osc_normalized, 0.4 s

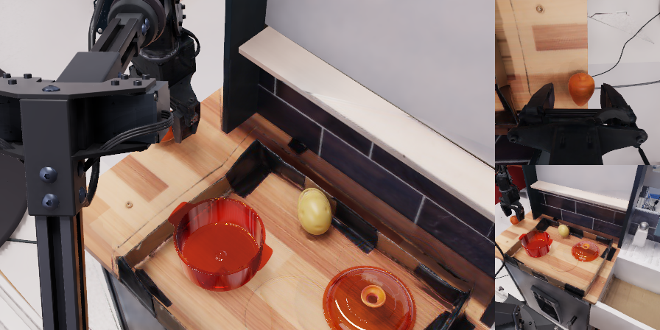R 298 296 42, 0 0 -100, -1 100 0, 53. Camera 12 -132 597, 43 45 -79, 73 -69 0

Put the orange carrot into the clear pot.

[-0.003, 0.002, -0.069, 0.000, 0.000, 0.000, -1.00]
